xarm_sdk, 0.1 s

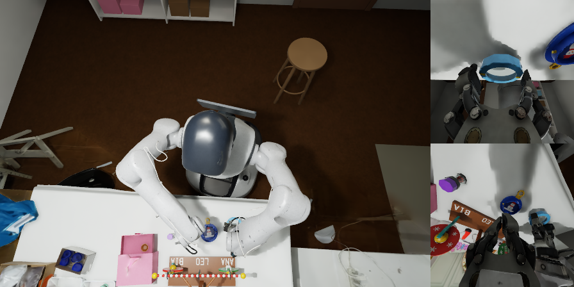R 374 -6 131, 0 0 -100, -79 61 0, 0. L 307 172 37, -26 -5 -96, 22 -98 0, 86. Camera 328 77 1340, -31 -8 -95, -25 97 0
right.set_servo_cartesian([374.2, -6.2, 131.2, 179.7, 0.0, -127.6])
right.set_gripper_position(0)
left.set_servo_cartesian([307.2, 172.4, 37.0, -179.7, 15.3, 12.8])
left.set_gripper_position(607)

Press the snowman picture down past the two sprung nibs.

left.set_servo_cartesian([311.7, 170.1, 21.9, -179.8, 15.3, 12.5])
left.set_gripper_position(328)
